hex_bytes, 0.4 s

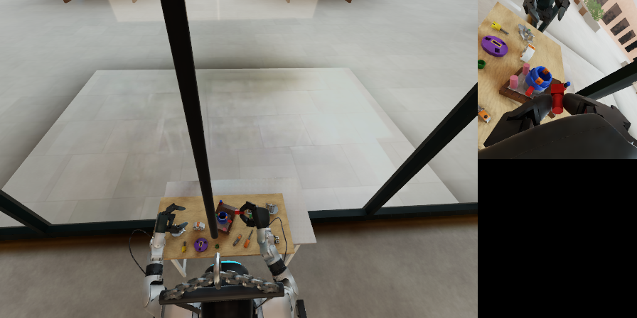R 24 842 432, -87 36 34, 3 -65 76, 11, tips -25 70 123, -24 89 121, -58 39 54. L -220 849 419, 92 18 35, -18 -62 77, 49, tips 16 49 128, 16 104 126, 46 35 50. Camera 1056, 1 75 66, 100 -1 0

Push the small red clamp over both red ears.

6916078CD71689FD22FFF8008008008008008008008008008008008008008008006AB800800800800800800800800800
